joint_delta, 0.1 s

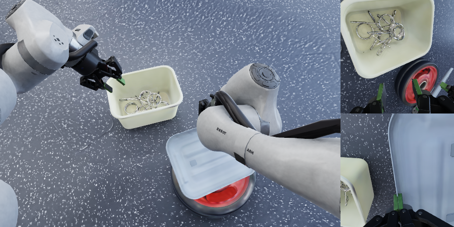R joints 23 -15 3 -148 21 145 76, 418 -74 214, 11 27 -96, -89 -40 -22, 1. L joints 1 -2 1 -124 -34 117 4, 526 213 275, 1 -50 -87, 28 -83 48, 49. Camera 53 14 957, 48 2 -88, 4 -100 0

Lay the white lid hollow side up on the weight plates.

R449602562544335468700499 L488525480521668548382499
